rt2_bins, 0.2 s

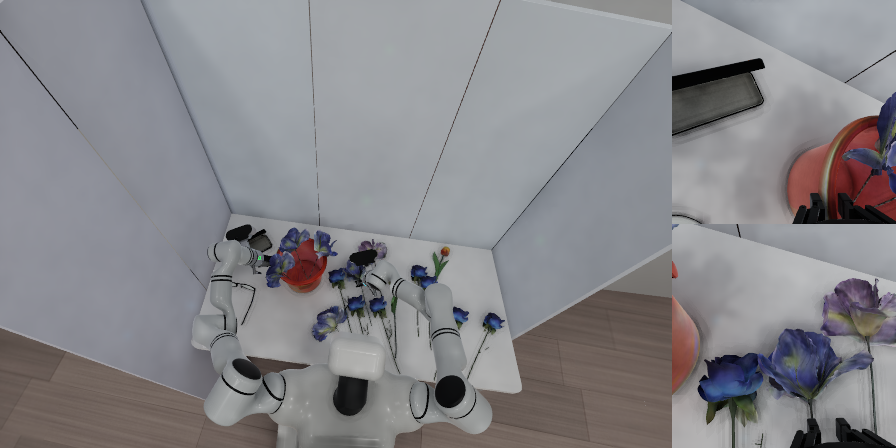R 460 -70 46, 33 8 -94, 27 -96 2, 23. L 473 270 157, 35 -31 -89, 16 -91 38, 21. Camera -92 32 1361, 53 2 -85, 5 -100 1

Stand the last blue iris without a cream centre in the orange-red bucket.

0 132 129 115 128 128 128 164 128 128 128 128 128 128 255
